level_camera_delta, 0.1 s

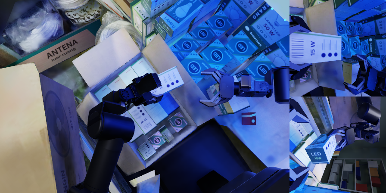R 200 895 118, -97 21 6, 8 6 99, 97. L 45 904 121, 62 73 30, 44 0 -90, 66. Camera 1175, 0 100 9, 100 0 0

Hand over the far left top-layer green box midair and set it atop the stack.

R497492508504488503501 L513483499499521504495
